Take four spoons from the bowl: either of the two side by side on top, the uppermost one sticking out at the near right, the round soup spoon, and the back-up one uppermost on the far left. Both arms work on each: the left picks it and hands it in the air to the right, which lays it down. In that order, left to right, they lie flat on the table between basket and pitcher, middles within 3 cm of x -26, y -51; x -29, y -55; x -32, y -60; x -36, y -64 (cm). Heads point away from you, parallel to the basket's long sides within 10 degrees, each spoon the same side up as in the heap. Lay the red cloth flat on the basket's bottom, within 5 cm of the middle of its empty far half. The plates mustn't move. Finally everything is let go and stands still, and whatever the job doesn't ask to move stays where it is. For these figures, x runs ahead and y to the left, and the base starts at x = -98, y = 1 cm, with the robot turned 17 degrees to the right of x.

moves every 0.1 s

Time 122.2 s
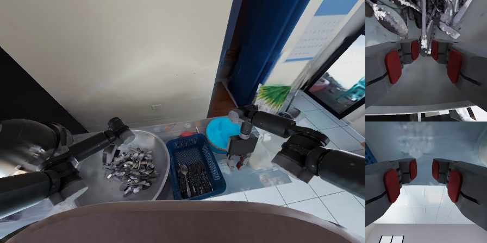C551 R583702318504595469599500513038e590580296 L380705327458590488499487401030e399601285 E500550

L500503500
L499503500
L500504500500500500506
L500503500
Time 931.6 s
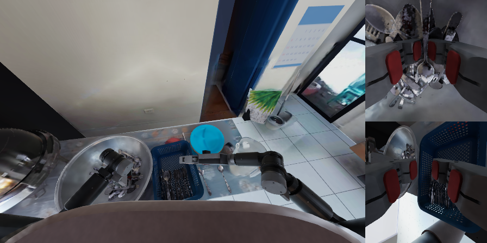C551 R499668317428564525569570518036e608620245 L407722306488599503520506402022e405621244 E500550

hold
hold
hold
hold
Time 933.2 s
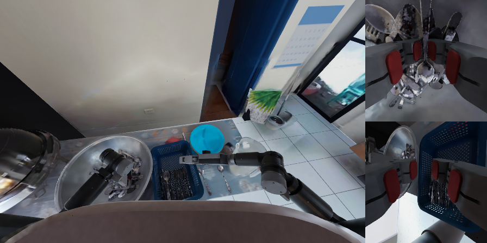C551 R499668317428564525569570518036e608620245 L407722306488599503520506402021e405621244 E500550

hold
hold
hold
R500499500500500500505
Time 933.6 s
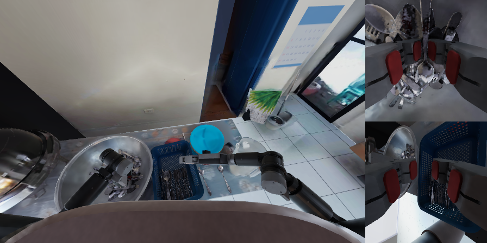C551 R499668317428564525569570518036e608620245 L407722306488599503520506402021e405621244 E500550

hold
hold
R500500500500500500507
hold
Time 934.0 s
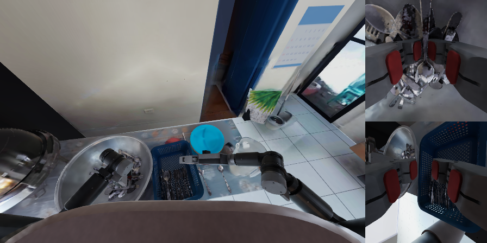C551 R499668317428564525569570518036e608620245 L407722306488599503520506402021e405621244 E500550

hold
R500499500500500500505
hold
hold
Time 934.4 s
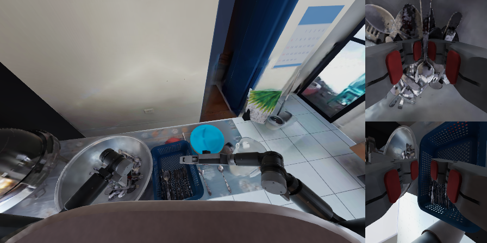C551 R499668317428564525569570518032e608620245 L407722306488599503520506402021e405621244 E500550

hold
hold
hold
hold
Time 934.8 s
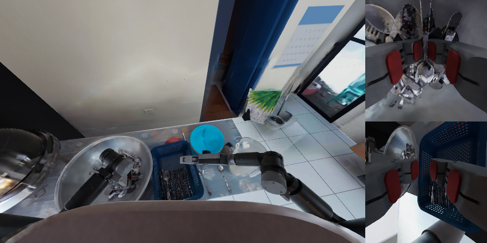C551 R499668317428564525569570518033e608620245 L407722306488599503520506402021e405621244 E500550

R500500500500500500507
hold
hold
R500499500500500500506
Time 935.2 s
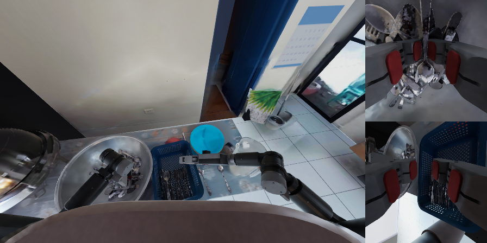C551 R499668317428564525569570518036e608620245 L407722306488599503520506402021e405621244 E500550

hold
hold
R500500500500500500505
hold
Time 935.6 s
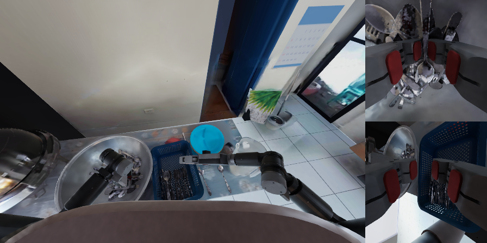C551 R499668317428564525569570518034e608620245 L407722306488599503520506402021e405621244 E500550

hold
hold
R500499500500500500505
hold
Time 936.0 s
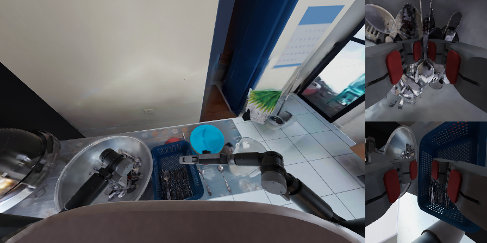C551 R499668317428564525569570518033e608620245 L407722306488599503520506402021e405621244 E500550

L500500500
L500500499500500500495
L500500499500500500495
L500501499
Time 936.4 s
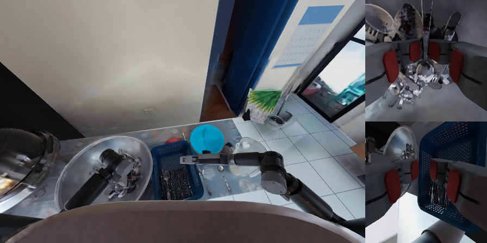C551 R499668317428564525569570518029e608620245 L407723306488599503520505402016e405621244 E500550

hold
L500501500
hold
L500500500500500500496
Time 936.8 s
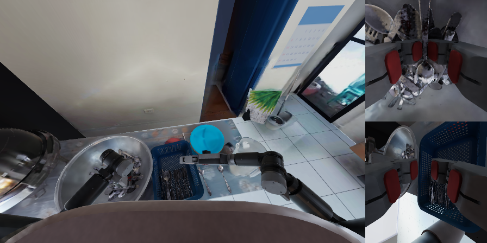C551 R499668317428564525569570518035e608620245 L407723306488599503520506402012e405621244 E500550

L500500500
L500500499500500500508
hold
R500500500500500500506
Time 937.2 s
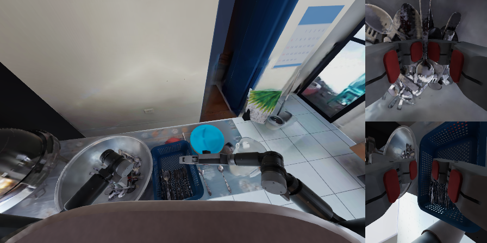C551 R499668317428564525569570518037e608620245 L407723305488599503520505402010e405621244 E500550

hold
hold
R500500500500499500507
hold
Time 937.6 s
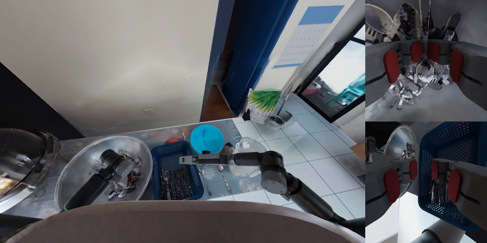C551 R498668316427564524568571518036e608620246 L407723305488599503520505402010e405621244 E500550

hold
hold
hold
hold
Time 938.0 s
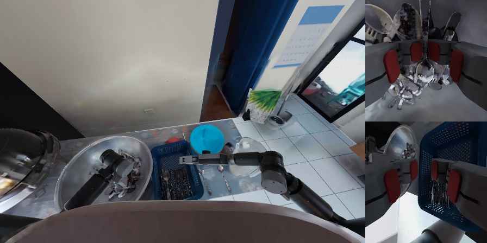C551 R498668316427564524568570519031e608620246 L407723305488599503520505402010e405621244 E500550

hold
R500499500500500500507
hold
hold
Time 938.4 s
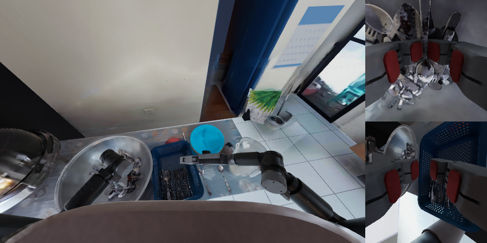C551 R498668316427564524568570519033e608620246 L407723305488599503520505402010e405621244 E500550

R500500500500500500506
hold
hold
hold
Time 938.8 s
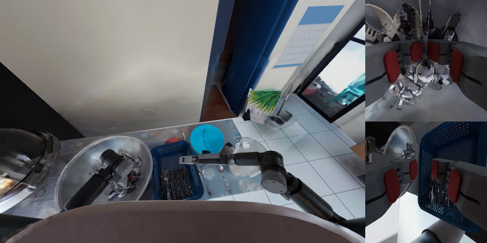C551 R498668316427564524568570519036e608620246 L407723305488599503520505402010e405621244 E500550

hold
hold
hold
hold
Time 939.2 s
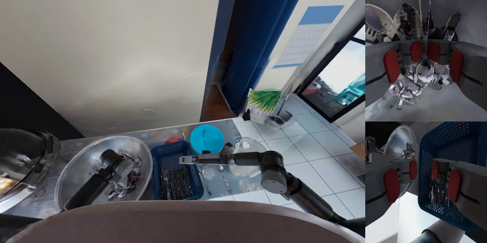C551 R498668316427564524568570519035e608620246 L407723305488599503520505402010e405621244 E500550

hold
hold
R500499500500500500505
hold
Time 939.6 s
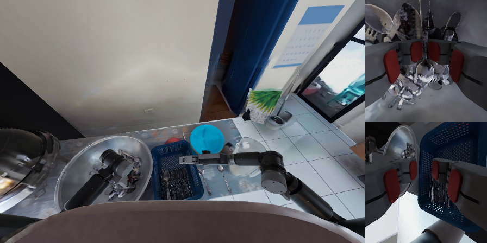C551 R498668316427564524568570519034e608620246 L407723305488599503520505402010e405621244 E500550

hold
hold
R500500500500500500506
hold
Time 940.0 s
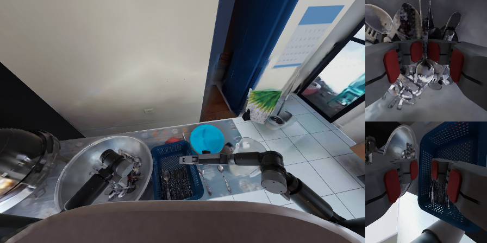C551 R498668316427564524568570519032e608620246 L407723305488599503520505402010e405621244 E500550

hold
R500499500500500500505
hold
hold
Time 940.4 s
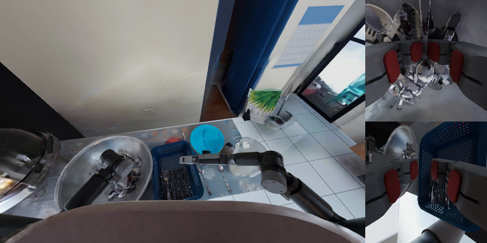C551 R498668316427564524569570519033e608620246 L407723305488599503520505402010e405621244 E500550

hold
R500499500500500500506
hold
hold
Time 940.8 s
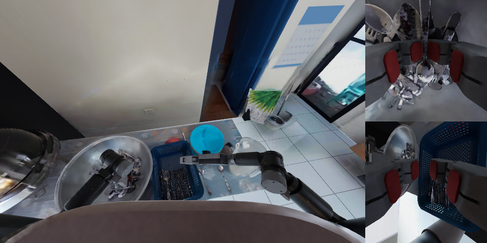C551 R498668316427564524569570519033e608620246 L407723305488599503520505402010e405621244 E500550

R500500500500500500506
hold
hold
R500499500500500500505
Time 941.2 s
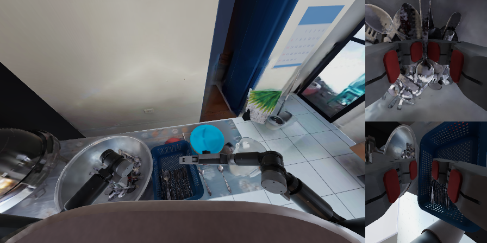C551 R498668316427564524569570519036e608620246 L407723305488599503520505402010e405621244 E500550

hold
hold
R500500500500500500505
hold
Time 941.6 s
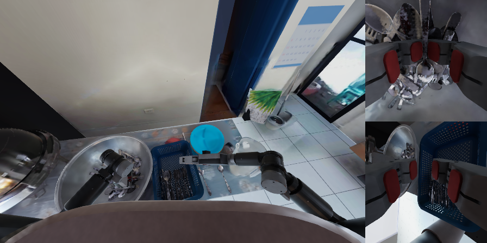C551 R499668316427564524569570519037e608620246 L407723305488599503520505402010e405621244 E500550

hold
hold
hold
hold
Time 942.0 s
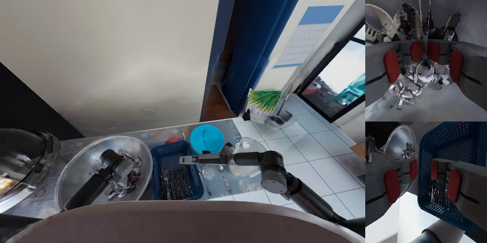C551 R499668316427564524569570519032e608620246 L407723305488599503520505402010e405621244 E500550

hold
R500499500500500500507
hold
hold
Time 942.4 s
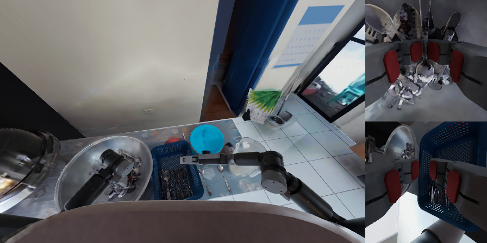C551 R499668316427564524569570519032e608620246 L407723305488599503520505402010e405621244 E500550

R500500500500500500506 L499499500
L499498500
L499497500
L500496500
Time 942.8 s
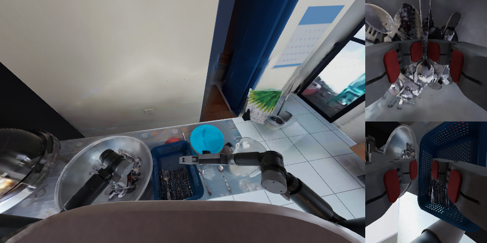C551 R498668316427564524569570519036e608620246 L407723305488599503520505402010e405621244 E500550

L499495500
L499495500
L499494500
R500499500500500500507 L499493500
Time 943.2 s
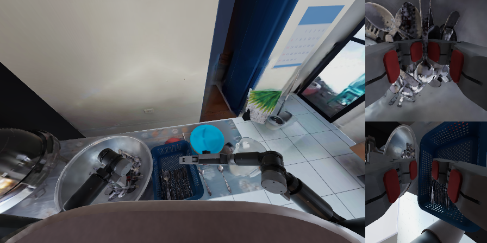C551 R498668316427564524569570519036e608620246 L406721305488599503520505402010e405621244 E500550

L499492501
L498491500
L498491500
L499491500
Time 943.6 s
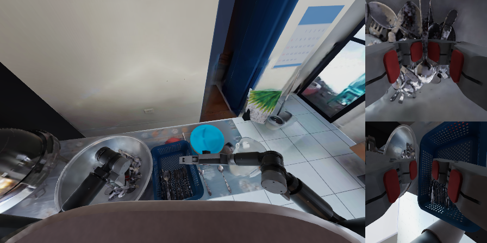C551 R498668316427564524569570519034e608620246 L405717305488599503520505402010e405621244 E500550

L499494500
L500498500
hold
hold
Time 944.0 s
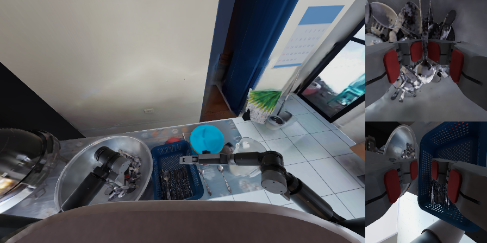C551 R498668316427564524569570519032e608620246 L405716305488599503520505402010e405621244 E500550

hold
hold
hold
hold
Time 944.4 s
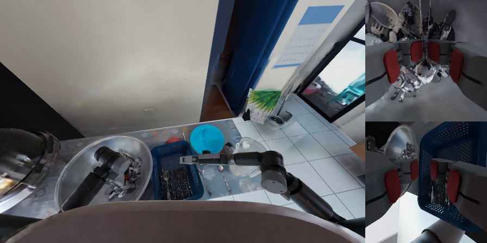C551 R498668316427564524569570519032e608620246 L405716305488599503520505402010e405621244 E500550

hold
hold
hold
hold
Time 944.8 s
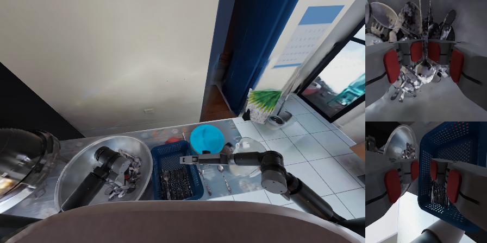C551 R498668316427564524569570519033e608620246 L405716305488599503520505402010e405621244 E500550

R500500500500500500505
hold
hold
R500500500500500500505
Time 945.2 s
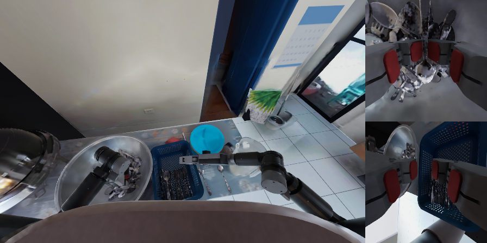C551 R498668316427564524569570519036e608620246 L405716305488599503520505402010e405621244 E500550

hold
hold
hold
R500500500500500500505
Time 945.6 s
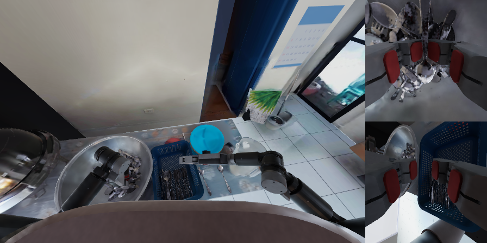C551 R498668316427564524569570519036e608620246 L405716305488599503520505402010e405621244 E500550

hold
hold
R500499500500500500506
hold
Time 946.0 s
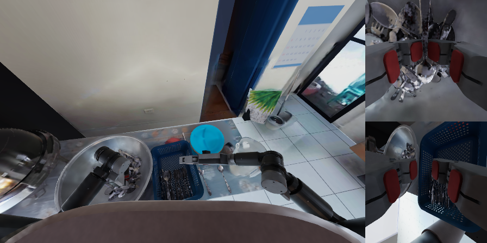C551 R498668317427564524568570519034e608620246 L405716305488599503520505402010e405621244 E500550

hold
hold
hold
hold
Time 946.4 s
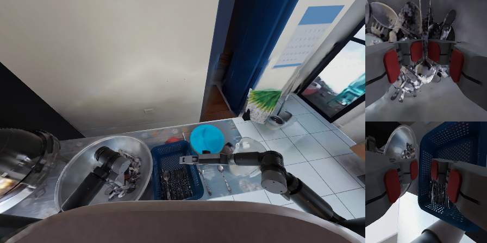C551 R498668317427564524568570519032e608620246 L405716305488599503520505402010e405621244 E500550

hold
R500500500500500500506
hold
hold
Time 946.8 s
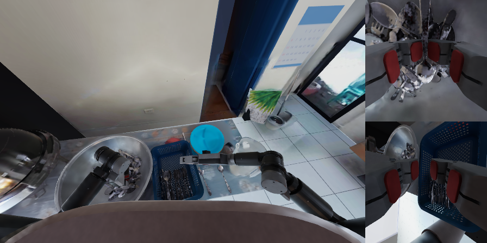C551 R498668317427564524568570519030e608620246 L405716305488599503520505402010e405621244 E500550

R500500500500500500505
hold
hold
hold
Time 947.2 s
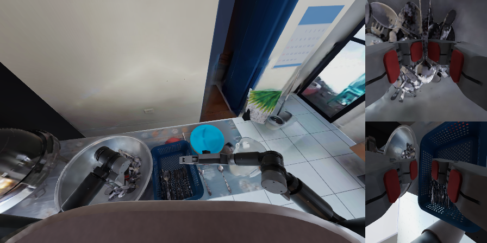C551 R498668317427564524568570519036e608620246 L405716305488599503520505402010e405621244 E500550

hold
hold
hold
hold
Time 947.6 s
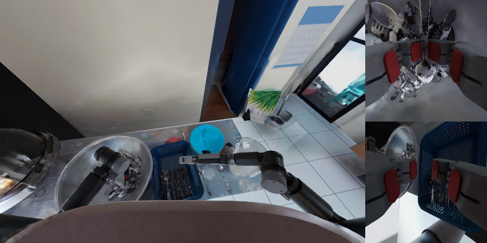C551 R498668317427564524568571519036e608620246 L405716305488599503520505402010e405621244 E500550

hold
hold
R500499500500500500505
R500499500
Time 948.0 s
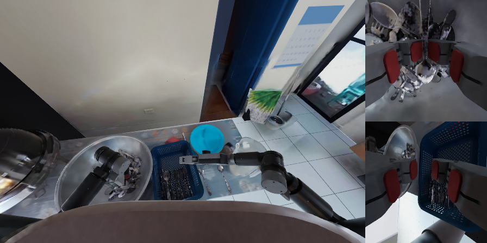C551 R498668317427564524568571519033e608620246 L405716305488599503520505402010e405621244 E500550

hold
hold
L500495501
L499491501
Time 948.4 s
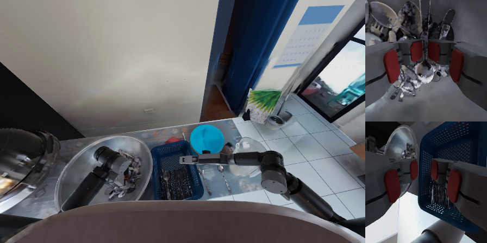C551 R498668317427564524568571519031e608620246 L405715304488599503520505402010e405621244 E500550

L499487502501502499500
R500500499500500500506 L500484505502504499500
L499481507503506498500
L500478509504508497500
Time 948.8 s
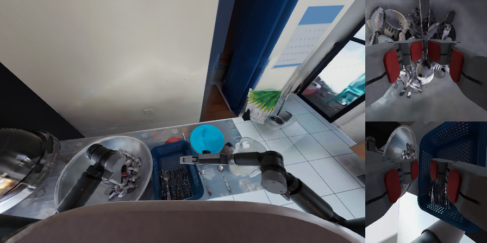C551 R499668317427564524569570519030e608620246 L405709307491599506514508401010e404621244 E500550

L500476511505508498500
L500475511505508498500
L501476511504508497500
L500475511504509497500
